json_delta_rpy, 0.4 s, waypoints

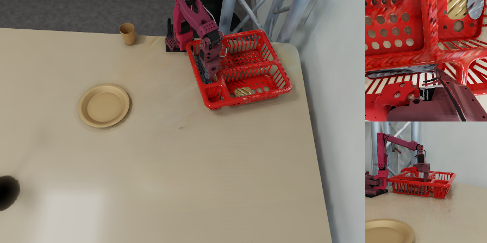R 166 100 51, 7 3 -100, 99 15 7, 112. Camera 694 11 740, -45 0 -89, 0 100 0

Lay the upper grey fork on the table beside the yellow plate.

{"arm": {"position": {"x": 1.9, "y": -13.1, "z": -6.7}, "rotation": {"roll": -0.4, "pitch": 0.6, "yaw": -2.6}, "grip": 0.97}}
